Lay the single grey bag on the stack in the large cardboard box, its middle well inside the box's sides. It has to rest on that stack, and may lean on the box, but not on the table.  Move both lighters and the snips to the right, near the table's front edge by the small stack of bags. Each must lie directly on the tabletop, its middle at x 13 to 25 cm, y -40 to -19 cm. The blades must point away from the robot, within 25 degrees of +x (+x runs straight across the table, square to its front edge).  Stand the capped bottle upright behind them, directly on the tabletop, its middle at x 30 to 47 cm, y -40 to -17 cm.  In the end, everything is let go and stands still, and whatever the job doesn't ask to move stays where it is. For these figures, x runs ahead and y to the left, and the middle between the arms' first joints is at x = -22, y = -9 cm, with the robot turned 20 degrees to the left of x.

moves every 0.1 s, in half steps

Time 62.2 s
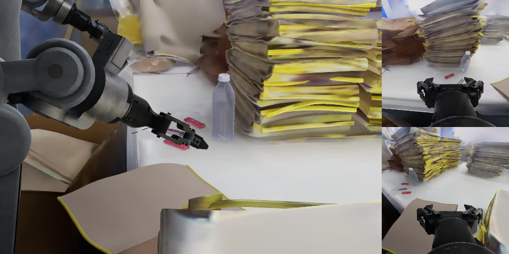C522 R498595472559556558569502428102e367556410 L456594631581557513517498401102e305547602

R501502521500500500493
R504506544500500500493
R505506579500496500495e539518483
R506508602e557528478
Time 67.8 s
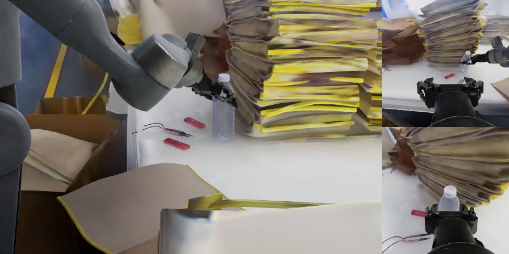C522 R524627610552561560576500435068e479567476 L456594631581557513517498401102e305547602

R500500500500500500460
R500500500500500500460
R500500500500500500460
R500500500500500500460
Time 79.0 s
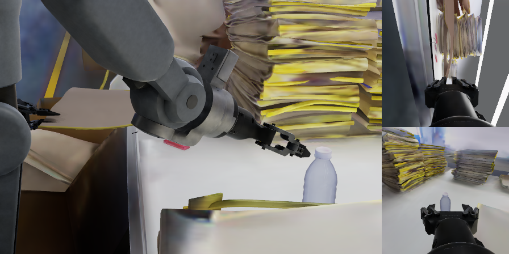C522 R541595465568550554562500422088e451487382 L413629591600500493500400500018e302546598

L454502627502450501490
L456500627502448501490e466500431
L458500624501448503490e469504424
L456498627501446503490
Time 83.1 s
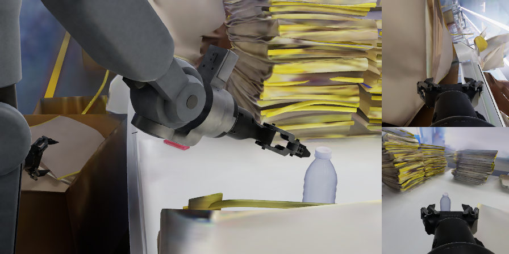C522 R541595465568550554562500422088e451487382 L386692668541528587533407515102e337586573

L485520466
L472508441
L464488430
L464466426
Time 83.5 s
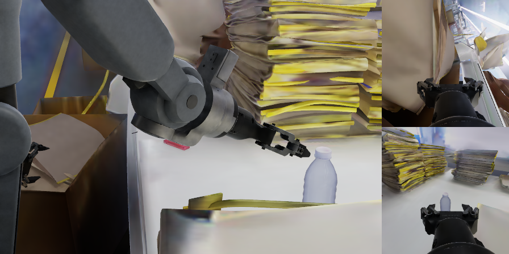C522 R541595465568550554562500422088e451487382 L380693656541529586534407515102e331584567

L473452430500502500500
L492414455504508500500
L509380476508514502500
L532362488514520504500
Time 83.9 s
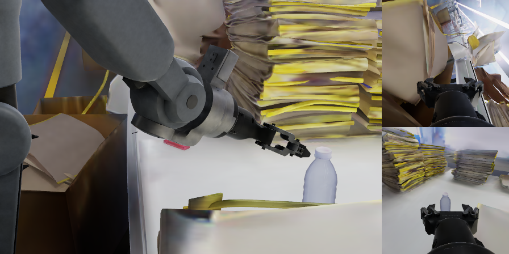C522 R541595465568550554562500422088e451487382 L377675648546527585538408509102e312572562

L543362483517526506500
L561386473521532512500
L571410467526538521500
L579438464527538522500
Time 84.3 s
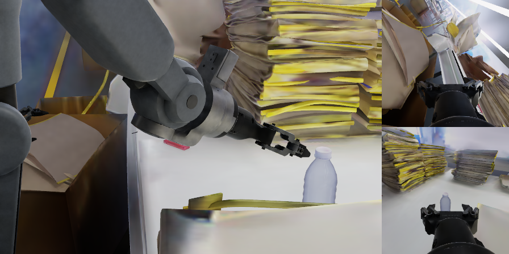C522 R541595465568550554562500422088e451487382 L389654643563520575548414483102e301559569

L574458464527538523500e490482522
L575468462527538523500e493486515
L566466471528534524500
L571466471530536525500
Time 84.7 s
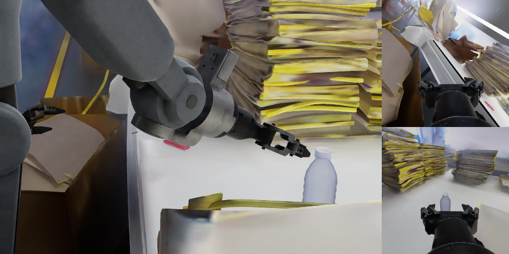C522 R541595465568550554562500422088e451487382 L403648636576519562554429456102e299555576

L574466464528538524500e494478537
L575466462527538523500e493480521
L571464471527534522500
L574460473529536522500
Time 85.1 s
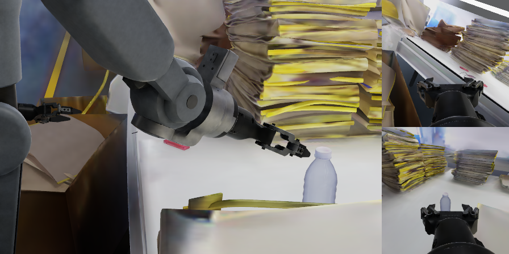C522 R541595465568550554562500422088e451487382 L419641628588524541548455425102e298549586

L574464464528538524500e498476532
L574466459527538523500e500480524
L572462469527534522500
L575460471527538522500
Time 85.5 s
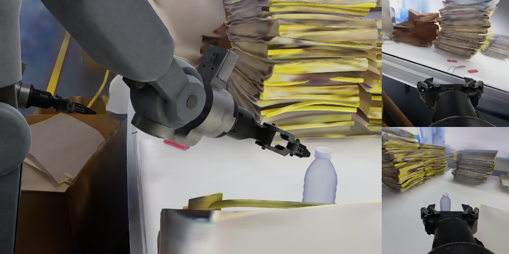C522 R541595465568550554562500422088e451487382 L433636620591535522530480407102e300544596

L577464467525540523500
L578470470523544522500
L578474470521546521500
L574484473518546519500
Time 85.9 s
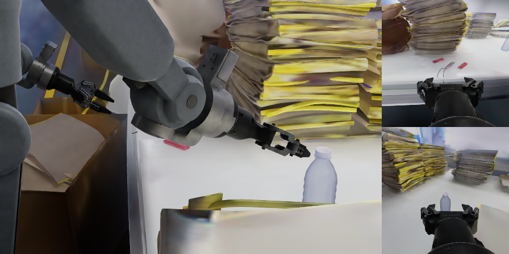C522 R541595465568550554562500422088e451487382 L449632614587549500501499400102e310539614

L571490471515548520500e568494571
L567498478512548521500
L567502485509548519500
L565508488508548521500
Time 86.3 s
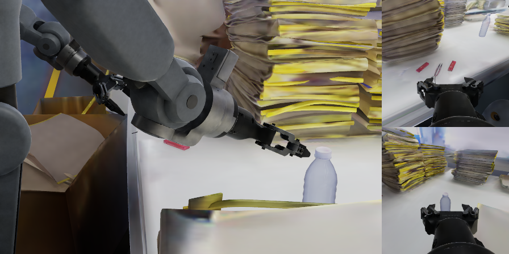C522 R541595465568550554562500422088e451487382 L462632608574562474464503407102e326541626

L563510492508546521500
L562504496507540519500
L554506494505538518500
L541506497503528512500
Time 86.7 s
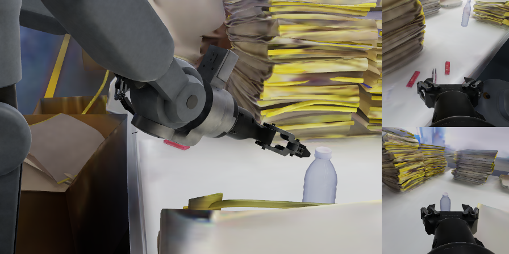C522 R541595465568550554562500422088e451487382 L473633605554572457437501422102e345551631

L530506501503516508500
L511508501502508505500
L504502500
hold
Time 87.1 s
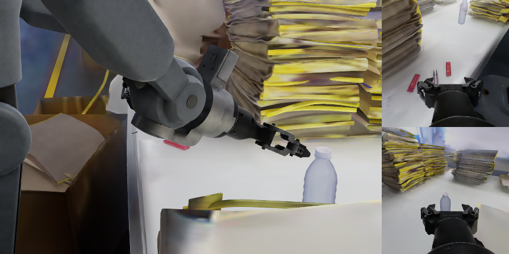C522 R541595465568550554562500422088e451487382 L476634606550574455433500426102e352553632

hold
hold
L510516489500500500460
L521532479500500500460
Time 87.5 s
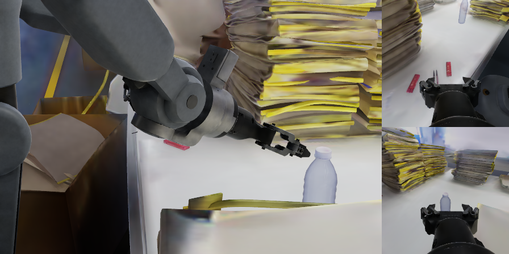C522 R541595465568550554562500422088e451487382 L477636604550574455433500426083e353555631

L531550466500500500460
L538558465500498500473
L532550469497498501485
L524540476500500500494
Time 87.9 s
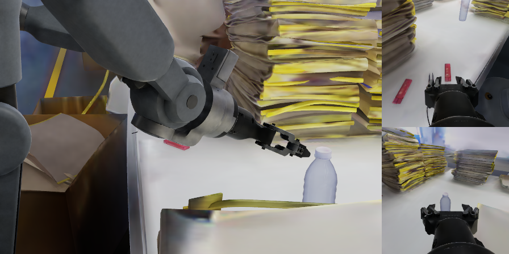C522 R541595465568550554562500422088e451487382 L484646597550574455433500426048e360562626

L518528489
L515520487
L511514494
L510512493
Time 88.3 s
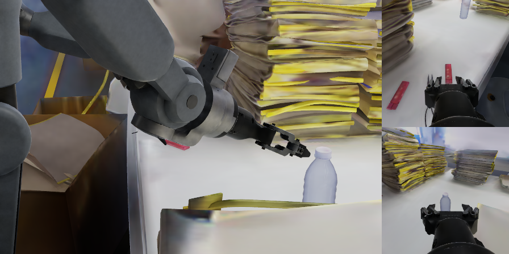C522 R541595465568550554562500422088e451487382 L486650595550574455433500426047e363565624

L503508497
hold
hold
hold
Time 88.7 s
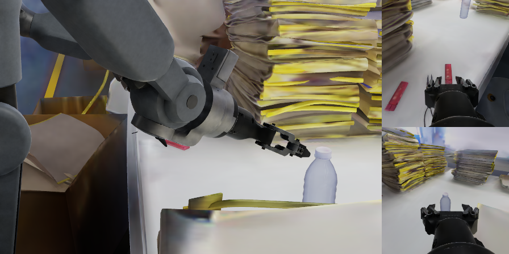C522 R541595465568550554562500422088e451487382 L486651595550574455433500426047e363565624

L502500501500498500460
L502500501500498500460
L498500499499500502465
L500498500500500500478
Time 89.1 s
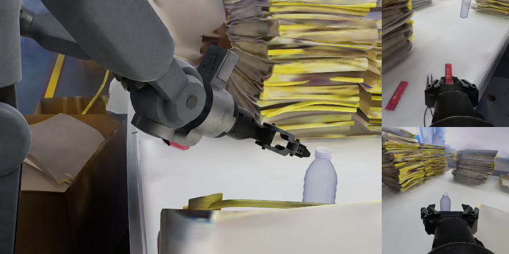C522 R541595465568550554562500422088e451487382 L486651595550575456433500426023e363565624

L502498501500500500478
L501498498500500500478
L500478496
L499456493
L501434470
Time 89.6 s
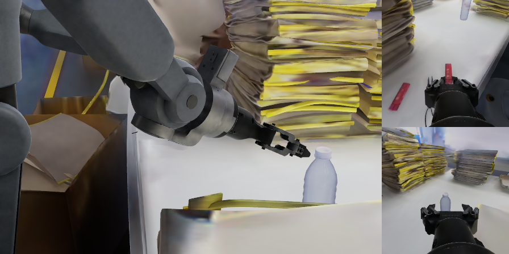C522 R541595465568550554562500422088e451487382 L486647595550575456434500425023e362564625

L501426441
L503448398
L505474375
L502494358498506499490
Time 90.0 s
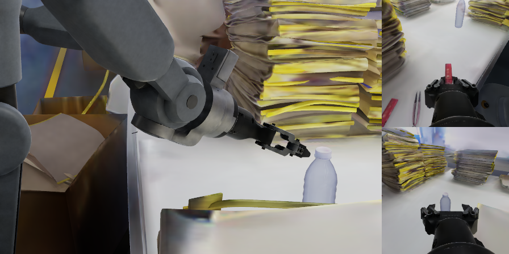C522 R541595465568550554562500422088e451487382 L487638578550575457434500425023e361566623

L502496362498506499490
L504498367
L503498365
L503498365e570478526
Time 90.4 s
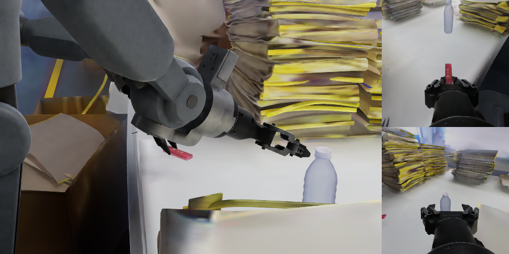C522 R541595465568550554562500422088e451487382 L489637547550574455433499425023e369573616

L503498369
L500504377503506499490
L499504369502506501490
L500504368e608490477
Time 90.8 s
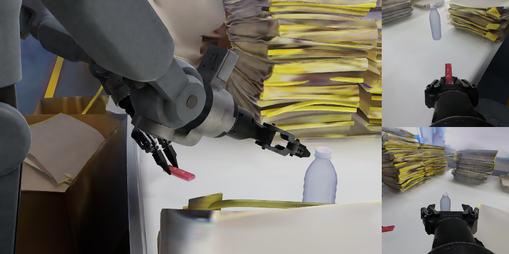C522 R541595465568550554562500422088e451487382 L490637521549574454433499426023e389568618

L503502376503504499490
L503504376
L502506373
L505506376500504500490
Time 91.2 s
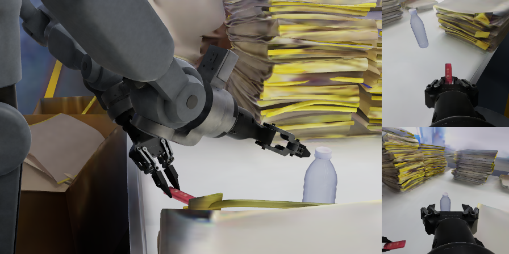C522 R541595465568550554562500422088e451487382 L491637498549574454432500427023e405570608

L504508378e573510419
L506524401e563504426
L507538417
L503552455
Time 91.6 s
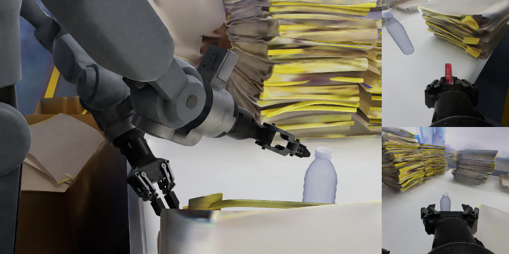C522 R541595465568550554562500422088e451487382 L492641474548574452430499428023e417572592

L501550474
L502544492e529482489
L501534494e536476495
L505522503
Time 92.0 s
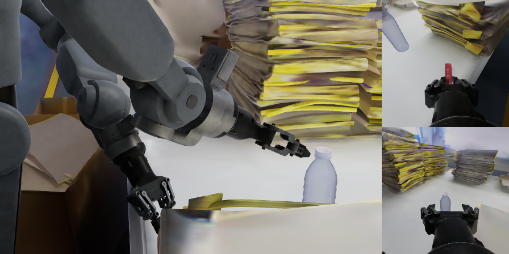C522 R541595465568550554562500422088e451487382 L492649471548574453431499428023e421571589

L502520501
L499510497
L498504499e511492501
Le511490501
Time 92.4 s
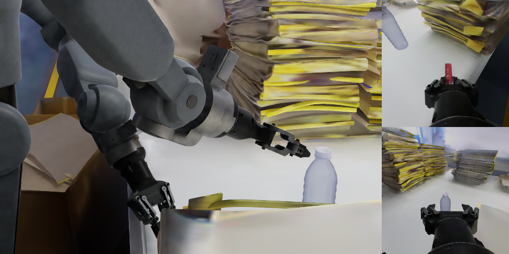C522 R541595465568550554562500422088e451487382 L492651471548574453431499428023e422570588

hold
hold
hold
L499500497500502500524
L499500497500502500524
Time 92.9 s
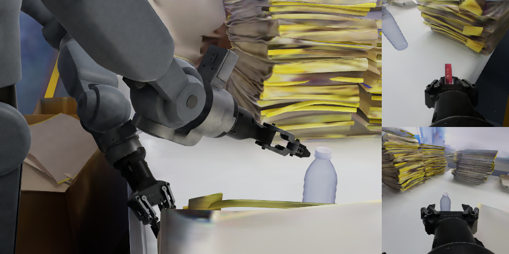C522 R541595465568550554562500422088e451487382 L492650471548574453430499428032e423570588

L502500501501500498521
L501500503500500500507
L498500499
hold
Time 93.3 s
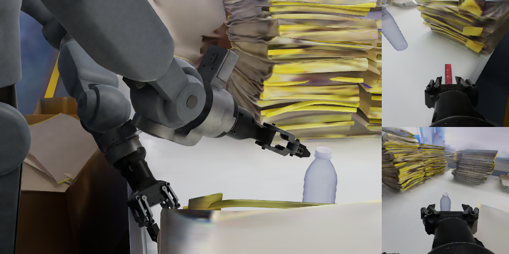C522 R541595465568550554562500422088e451487382 L492650471548574453430499428046e423570588

hold
hold
L495478506
L488456512
L486430535
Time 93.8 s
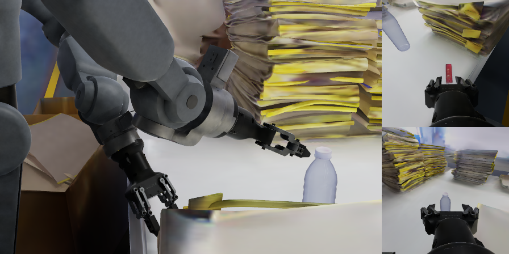C522 R541595465568550554562500422088e451487382 L490645474547575453430499428046e422568593

L481418555e505450575
L490442592e497434598
L493470614498502495500
L494496632
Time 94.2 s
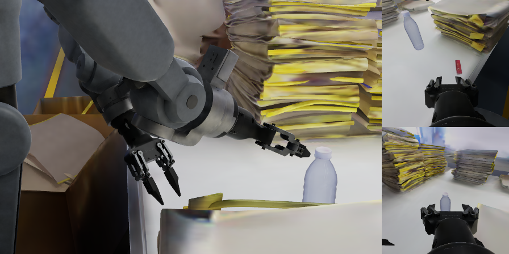C522 R541595465568550554562500422088e451487382 L489637495548574453431500428046e418557612

L494496627497502497500
L498494627
L496500633e441436579
L499498630498500499500
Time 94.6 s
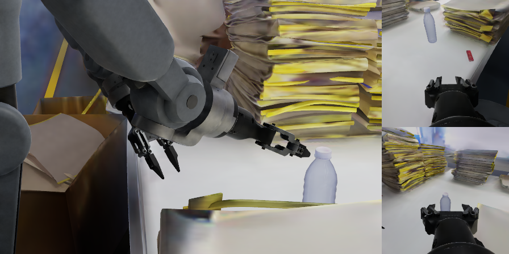C522 R541595465568550554562500422088e451487382 L488636518549573452430500429046e408546628

L500498632497500497500
L500502637
L500504637
L503502636499500497500e426474532
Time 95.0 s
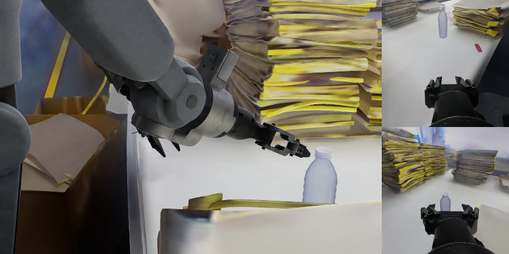C522 R541595465568550554562500422088e451487382 L488636548550571450429499429046e393534639

L502502638e425482525
L502504642499496497500
L508500640
L506502644499498497500
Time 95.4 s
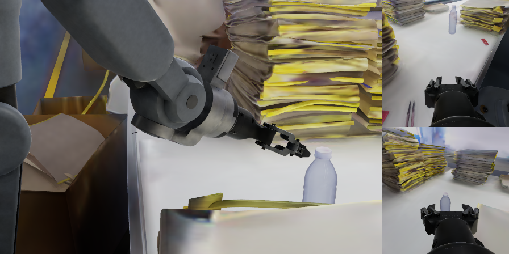C522 R541595465568550554562500422088e451487382 L487636575551569448429499429046e381530643

L506500644
L504504648e471500502
L507502647501498498500e478510499
L504502648
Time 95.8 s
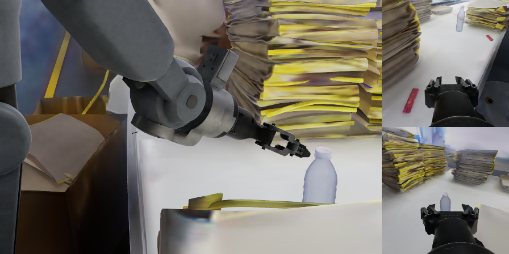C522 R541595465568550554562500422088e451487382 L488635602551568447429499430046e376530644

L503504651501498498500
L503502651500498496500
L506502648
L503504640
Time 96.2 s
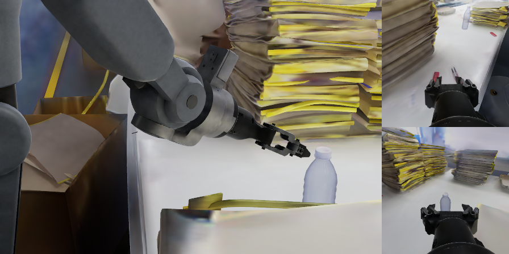C522 R541595465568550554562500422088e451487382 L487636630552566446428499431046e381532643

L503504627501496498500e542538482
L503500598e537536482
L500504575
L499502539
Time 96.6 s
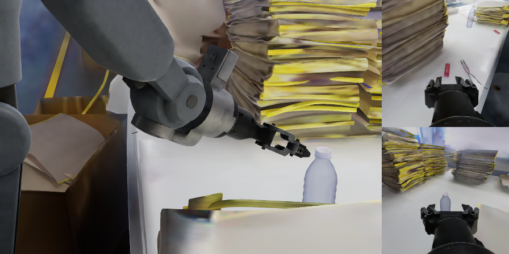C522 R541595465568550554562500422088e451487382 L488636645553566446429500430046e388537640

L501500516
hold
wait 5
L512514488
L522528477
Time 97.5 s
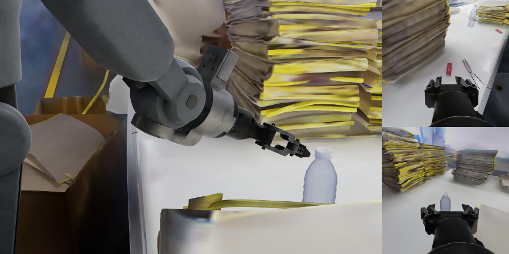C522 R541595465568550554562500422088e451487382 L490637646554566447429500429046e390538638

L534546461
L537556458
L530550463
L521542474
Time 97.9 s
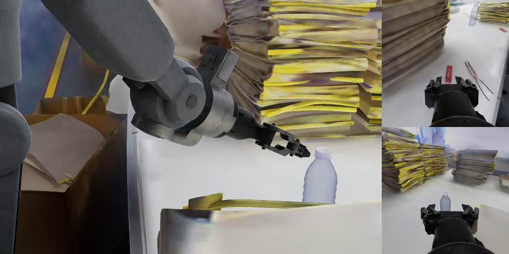C522 R541595465568550554562500422088e451487382 L497646638554565446429500430046e398544634

L512530488
L509526486
L506518492
L503516493
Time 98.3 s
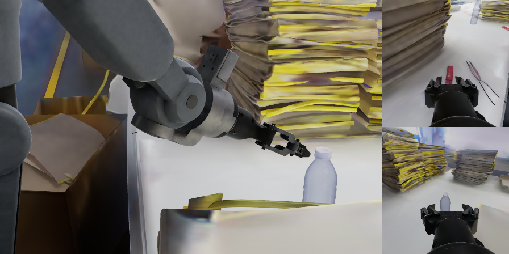C522 R541595465568550554562500422088e451487382 L500649635554565447429500429046e401547631

L499510497
L496508498
L496506500
L496506500
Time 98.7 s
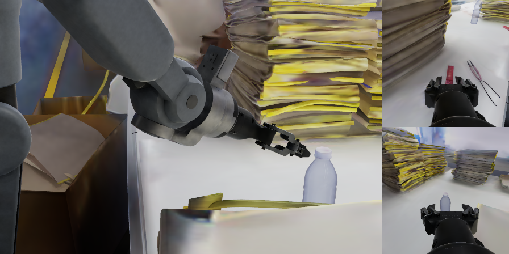C522 R541595465568550554562500422088e451487382 L500650635554565447429501429046e402547630

L495506497
L495504496
L496504498
hold
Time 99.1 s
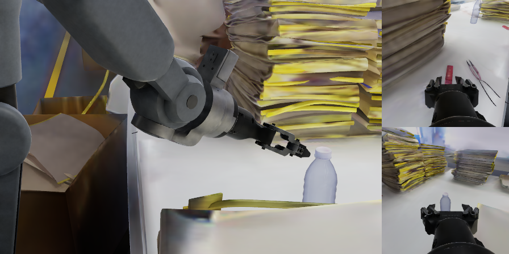C522 R541595465568550554562500422088e451487382 L500650635553566447429500429046e401547630

hold
hold
hold
L501500498500498500460
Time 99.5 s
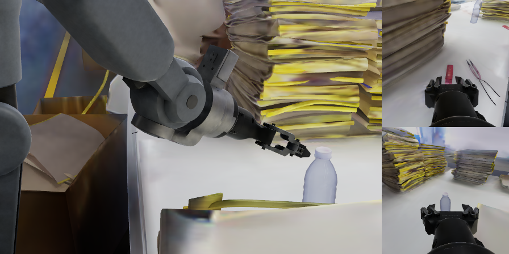C522 R541595465568550554562500422088e451487382 L500650635554566447429500429041e401547630

L501500498500498500460
L498500499500500500465
L499500502500500500477
L499500502500500500477
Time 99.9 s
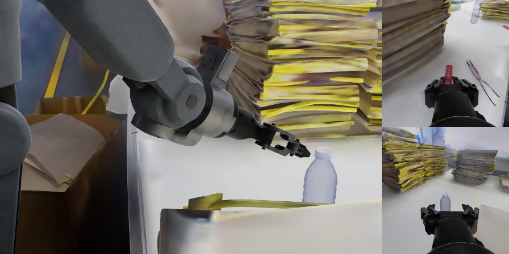C522 R541595465568550554562500422088e451487382 L500650635554566447429500429024e401547631

L501500503500500500477
hold
hold
hold
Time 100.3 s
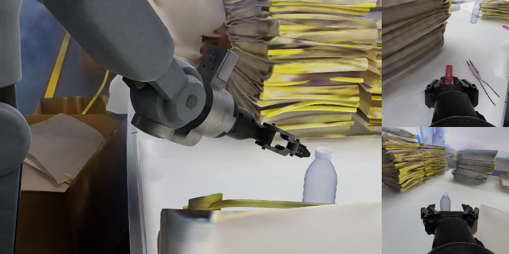C522 R541595465568550554562500422088e451487382 L500650635553566447429500429024e401547630

hold
L500476496
L497454492
L502430457
L506424417498502499490
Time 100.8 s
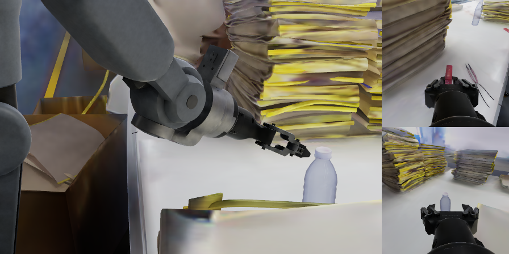C522 R541595465568550554562500422088e451487382 L499642633554567450432501427024e392540637

L507448366
L509476343496504498490
L502494333e467514500
L501496342496502500490e474524494
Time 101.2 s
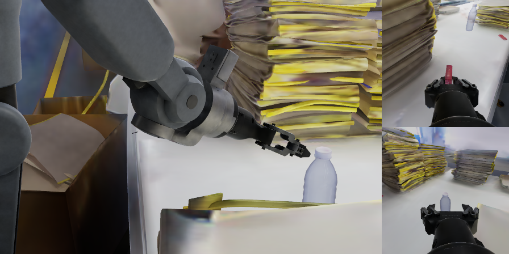C522 R541595465568550554562500422088e451487382 L500638610554567449431501427024e384537640

L507490347
L508488349497500497490
L507490347
L504492345497500501490
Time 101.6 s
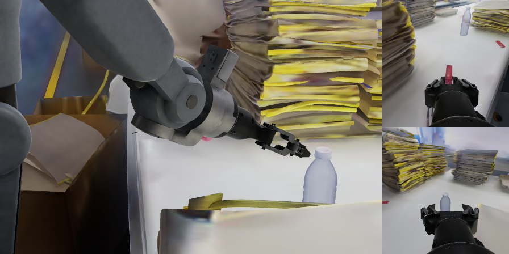C522 R541595465568550554562500422088e451487382 L502638582556566451433501425024e383542639

L505492348e517548473
L504492350496500498490e518558466
L507492353
L505492357
